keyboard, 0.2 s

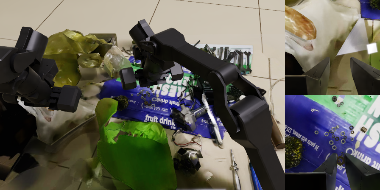R 7 603 607, -15 92 37, 96 4 28, 8. L -250 539 468, 8 93 36, 98 -1 -21, 24. Camera 699, -1 73 68, 100 2 0

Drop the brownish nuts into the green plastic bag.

R> a5 f1 s46 k6 e10 l1 x8
